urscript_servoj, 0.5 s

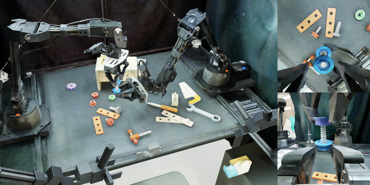R joints 8 32 31 1 -76 0, -89 85 155, -15 97 21, 99 16 -1, 23. L joints -12 12 -11 -1 93 -152, -91 74 212, 1 9 -100, 76 -65 -5, 48. Camera -948 278 831, 75 -26 -61, -32 -95 0
servoj([0.1461, 0.5579, 0.5417, 0.0139, -1.3325, 0.0045]) # right
rq_move(156) # right
servoj([-0.2041, 0.2141, -0.1838, -0.0140, 1.6242, -2.6499]) # left
rq_move(47) # left

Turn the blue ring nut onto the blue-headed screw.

servoj([0.1461, 0.5579, 0.5421, 0.0151, -1.3325, 0.0045]) # right
rq_move(194) # right
servoj([-0.2186, 0.1840, -0.1740, -0.0055, 1.6054, -3.1051]) # left
rq_move(255) # left
